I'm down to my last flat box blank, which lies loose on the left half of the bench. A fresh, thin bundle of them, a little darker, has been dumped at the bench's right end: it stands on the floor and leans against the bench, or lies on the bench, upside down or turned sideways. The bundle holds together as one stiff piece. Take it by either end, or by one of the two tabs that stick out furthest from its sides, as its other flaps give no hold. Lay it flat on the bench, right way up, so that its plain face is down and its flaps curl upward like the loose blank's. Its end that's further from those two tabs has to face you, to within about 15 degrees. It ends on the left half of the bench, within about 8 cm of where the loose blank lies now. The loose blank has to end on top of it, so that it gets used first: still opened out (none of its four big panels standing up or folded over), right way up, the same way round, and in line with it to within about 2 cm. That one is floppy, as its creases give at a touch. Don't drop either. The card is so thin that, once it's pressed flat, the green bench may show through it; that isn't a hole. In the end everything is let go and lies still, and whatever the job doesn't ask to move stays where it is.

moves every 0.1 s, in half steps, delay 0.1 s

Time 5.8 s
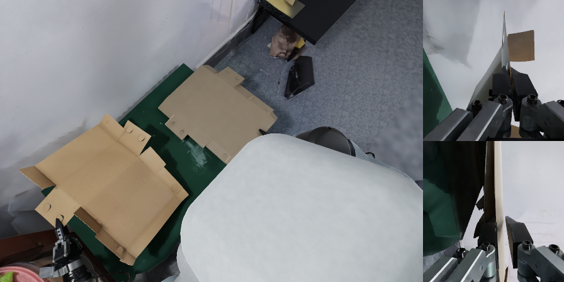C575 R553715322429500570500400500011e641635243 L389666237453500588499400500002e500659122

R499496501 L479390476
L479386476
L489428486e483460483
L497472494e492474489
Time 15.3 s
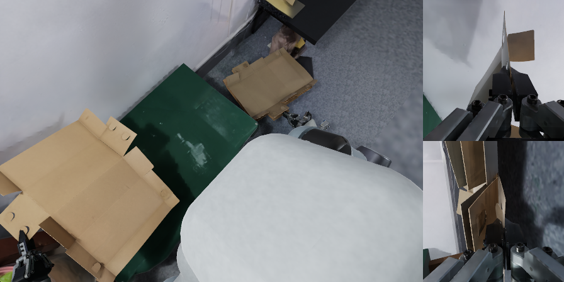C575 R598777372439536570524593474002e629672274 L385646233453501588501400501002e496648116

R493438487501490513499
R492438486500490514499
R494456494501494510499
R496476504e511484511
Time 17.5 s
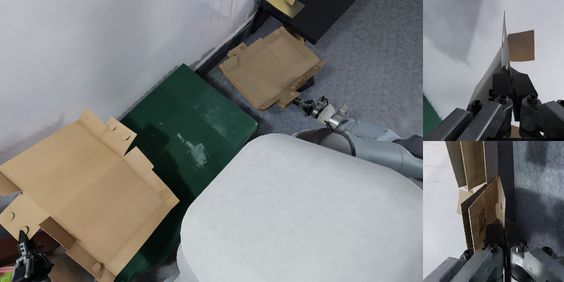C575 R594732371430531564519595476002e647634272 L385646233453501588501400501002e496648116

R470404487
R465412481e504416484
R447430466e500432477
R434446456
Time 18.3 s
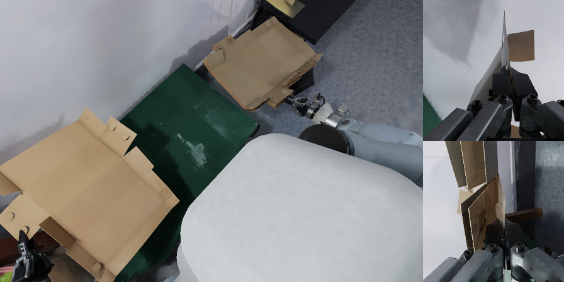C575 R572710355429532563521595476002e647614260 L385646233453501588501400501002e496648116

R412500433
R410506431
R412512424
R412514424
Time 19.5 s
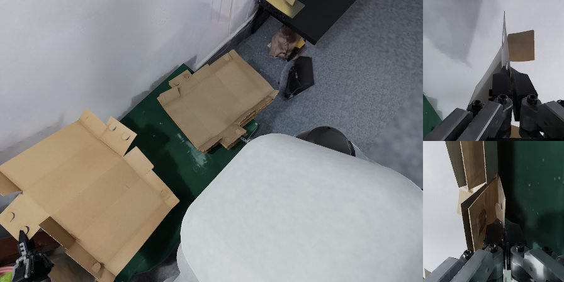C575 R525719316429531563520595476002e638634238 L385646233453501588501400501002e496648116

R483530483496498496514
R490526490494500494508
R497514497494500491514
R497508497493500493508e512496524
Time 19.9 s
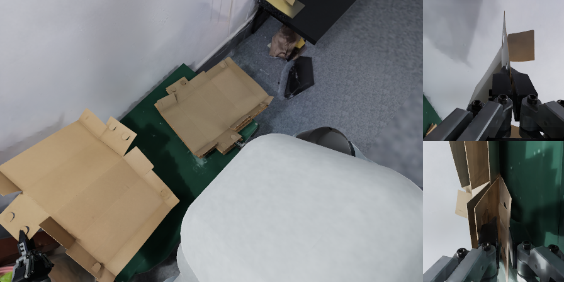C575 R523724314430536562524593472011e639637240 L385646233453501588501400501002e496648116

R501500496493500493513e514488526
R504502490494498494508
R516498482496500496505
R526496475
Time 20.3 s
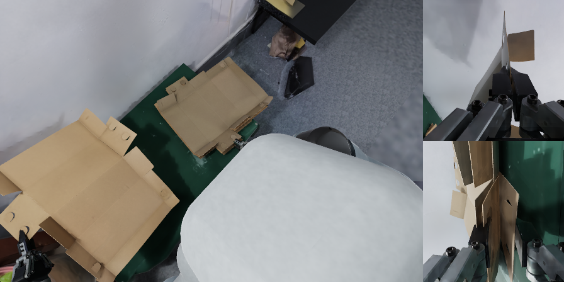C575 R524723313431540561526592470023e640633243 L385646233453501588501400501002e496648116

R537490466
R544490459
R558484502499496496505
R569476547499492496505
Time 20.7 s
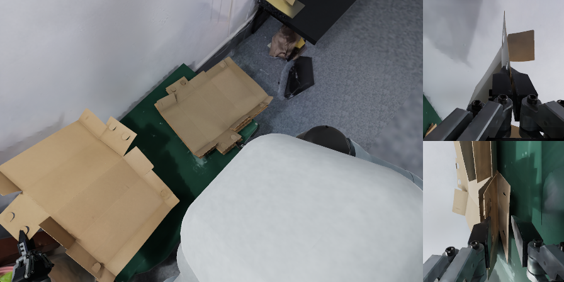C575 R532720309431541560526591468024e642623245 L385646233453501588501400501002e496648116

R571464578503490497507
R571466578503490497505
R573468577504490496508
R576470577503490494506e497446508
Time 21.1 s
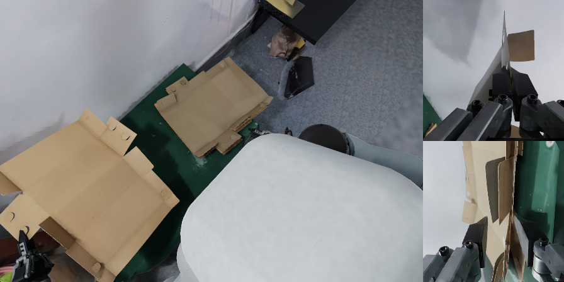C575 R545711325427539556527592471032e645610253 L385646233453501588501400501002e496648116

R578472577503492494507e493462490
R583472581504494496505
R577474581503490497507
R573476583503488497505e501512499
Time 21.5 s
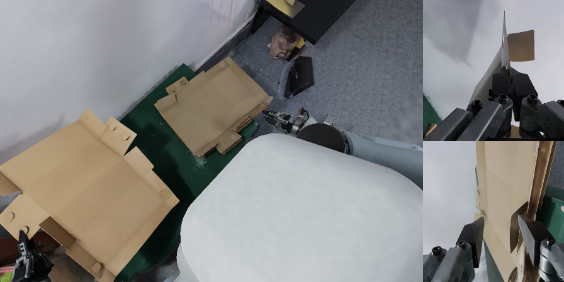C575 R558704340423538551528592474040e645605256 L385646233453501588501400501002e496648116

R561480591507484501505e508542509
R553480602511482506500
R534492606510478507500
R524504605510476510500
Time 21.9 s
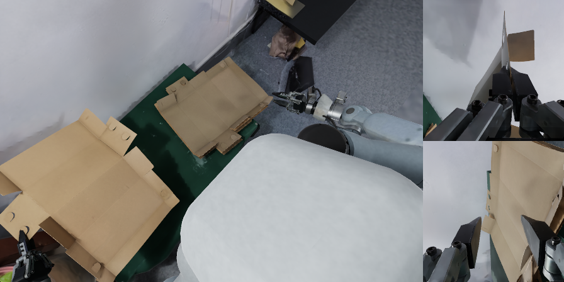C575 R566699357414531541526595483044e647611267 L385646233453501588501400501002e496648116

R509526598510480510500
R501546592507484507500e492544648
R488570576504488504500e479534655
R482588568503492500500
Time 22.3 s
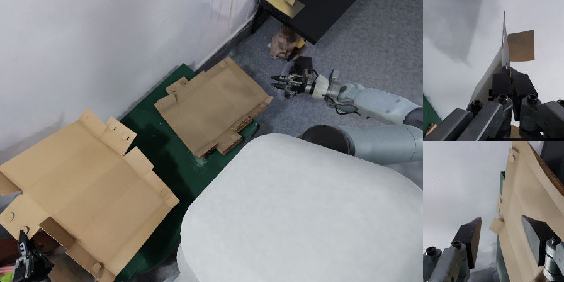C575 R563704375407520531519598492044e646622292 L385646233453501588501400501002e496648116

R482592556501496501500
R481586555503496503500e452554608
R485572545e455544589
R488564534501496496500
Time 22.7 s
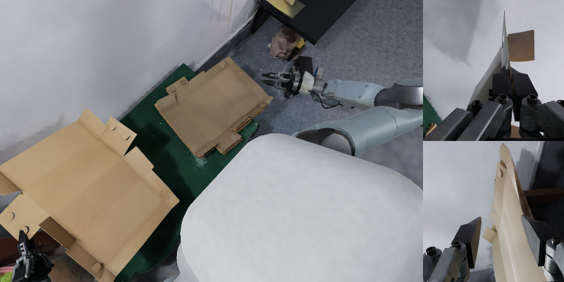C575 R558718386405517528516599494044e640631311 L385646233453501588501400501002e496648116

R497540517
R503516509
R506508500
R506510497
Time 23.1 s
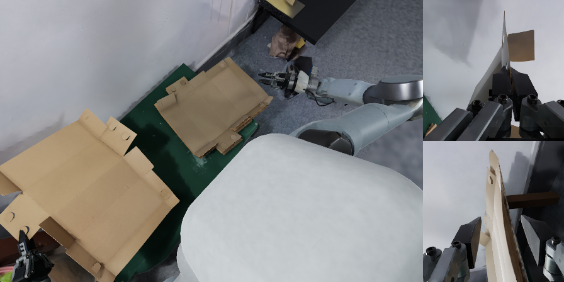C575 R557722388405517528516599495044e636636316 L385646233453501588501400501002e496648116

R506510497
R506510497
R504508499
R503504500
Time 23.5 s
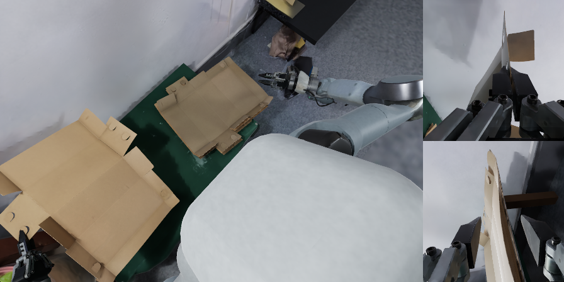C575 R558723388405518528517598495044e636637316 L385646233453501588501400501002e496648116

hold
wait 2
R473514501500500503500
R446528502501502507500
R431524504501502507500
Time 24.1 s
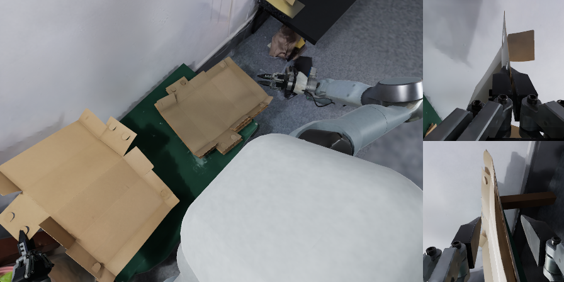C575 R553726388405516528516599495044e636640316 L385646233453501588501400501002e496648116

R432514508e483530514
R439500509e483510522
R446496502
R470496501500498503460
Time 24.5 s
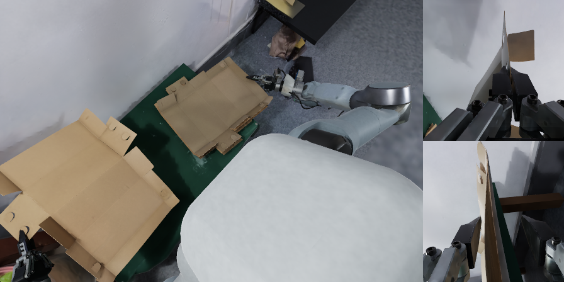C575 R542729389406516529515599495044e633645317 L385646233453501588501400501002e496648116

R486494500500498503460
R499498501501500501467
R499498501500500500487
R501504499500500497491
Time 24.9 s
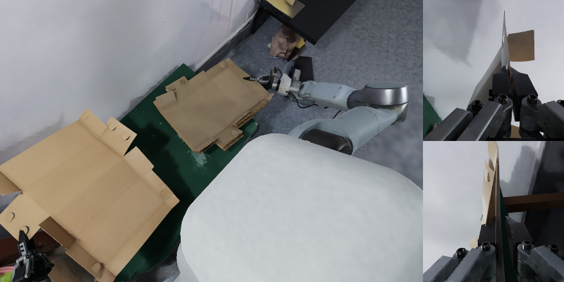C575 R540728390405513528513599496010e633646317 L385646233453501588501400501002e496648116

R501504499499500499491
R501504499500500500491
R504486496503500506491
R510468490506500514491
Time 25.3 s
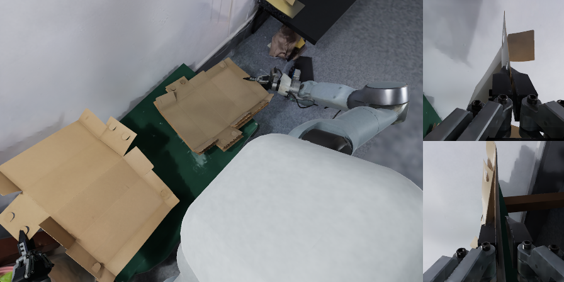C575 R541727389405512528512599496010e633646317 L385646233453501588501400501002e496648116

R513458490505500520491
R511452492504502521491e500496503
R506466500504502513491e500492508
R499482499503500506491
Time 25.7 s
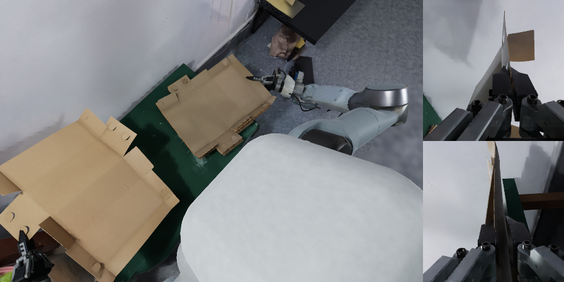C575 R543721387404503529502600499010e633646316 L385646233453501588501400501002e496648116

R496486501
R496484501
R496486501
R496486501
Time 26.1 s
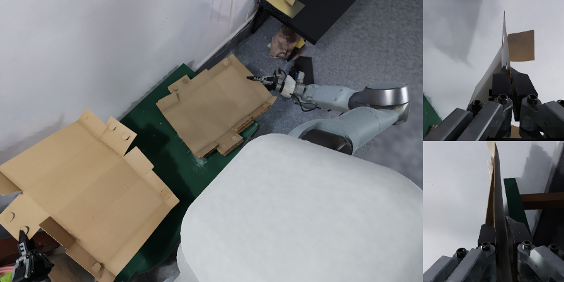C575 R543721387404502529502600499010e633646316 L385646233453501588501400501002e496648116

R496488501
R496492501
R499494501
hold
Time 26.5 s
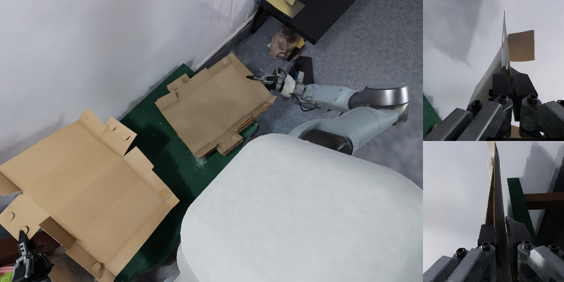C575 R543720387404501529501600500010e633646316 L385646233453501588501400501002e496648116

hold
hold
hold
R523492472497516500491
R549484444497532500491
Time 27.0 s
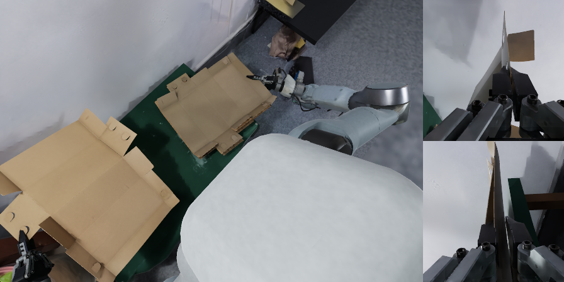C575 R545718388406499534500600501010e635643314 L385646233453501588501400501002e496648116

R555492413494534497491
R553492409494536497491
R546490416494536497491e543470396
R540492418494536500491e535484384
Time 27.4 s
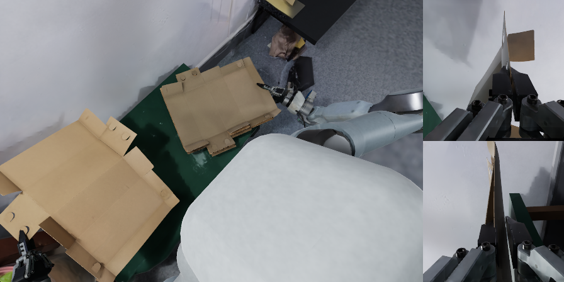C575 R556716372418503557502600498010e643634301 L385646233453501588501400501002e496648116

R532490424497538500491
R525492425497538500491
R518494424494538500491
R513496425494538500491
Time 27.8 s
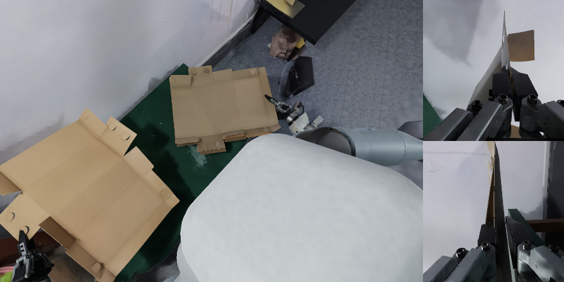C575 R563715358437504577503600496010e647633279 L385646233453501588501400501002e496648116

R506498424496538501491e490524384
R501500424496538501491e481532378
R496502425497540500491
R494502425497538500491
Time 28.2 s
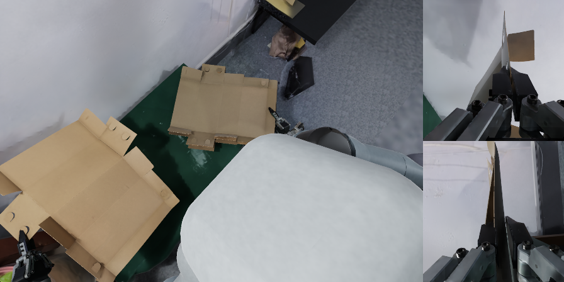C575 R565715344461507592503600494010e643638257 L385646233453501588501400501002e496648116

R492510429497534503491
R492516438499530501491e442542392
R491524456499522501491e447540415
R497536469497516500491
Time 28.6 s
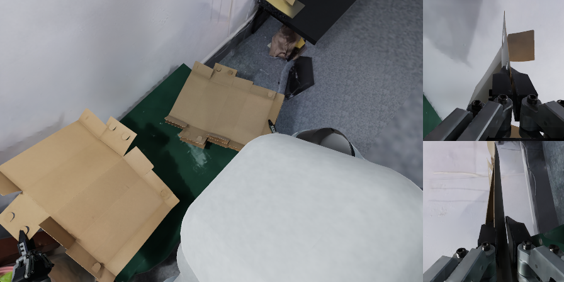C575 R564718331482508598500600492010e636645239 L385646233453501588501400501002e496648116

R496536484497506497514
R497536491
R499534496494500497511
R499532496493500499500
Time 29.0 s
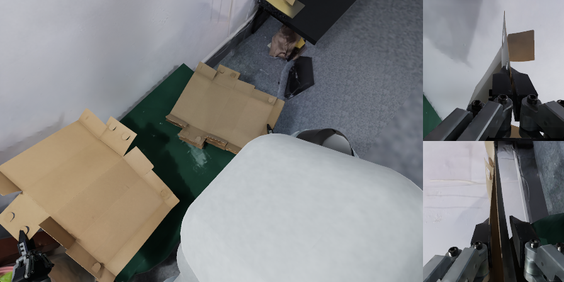C575 R564723330485509598501600491022e631649235 L385646233453501588501400501002e496648116

R501526493493500499512
R503522489496500499512
R514516478496500499509
R522514468
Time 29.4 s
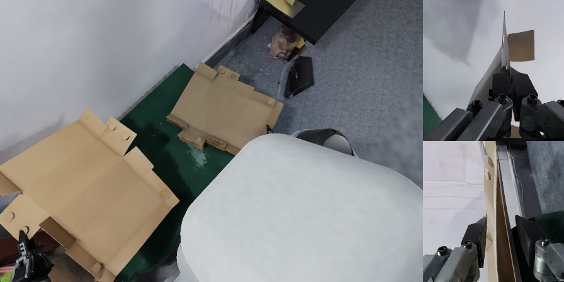C575 R565726329485511598500599488033e631649234 L385646233453501588501400501002e496648116

R532512455
R539512448
R552512499496482496500
R560510556494464494500
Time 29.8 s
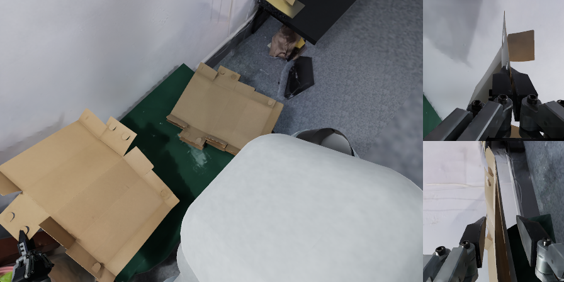C575 R571727323481513597499599487034e635643238 L385646233453501588501400501002e496648116

R568502590496456490500
R566504587494456491500
R570506586494456491506
R571508587497456491506
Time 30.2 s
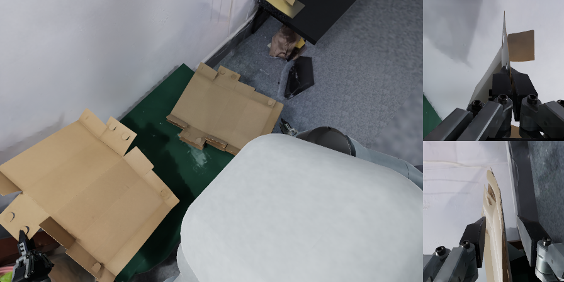C575 R583726341452516586506599485035e645631260 L385646233453501588501400501002e496648116

R574508587497456491506e513468602
R577510590496458490500e505482593
R573508588497460489500
R564508588499460490500
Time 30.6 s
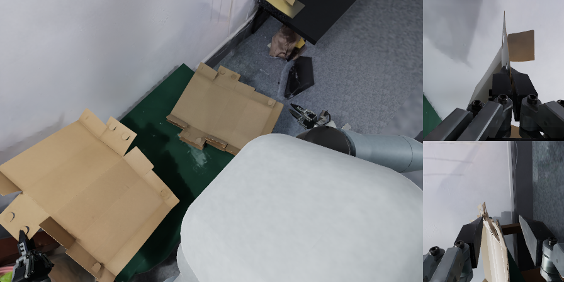C575 R595726358428519567512598485040e648627281 L385646233453501588501400501002e496648116

R537508578500464492500
R516508574500468492500e482532568
R473508555499474496500e484528549
R446502553503480497500
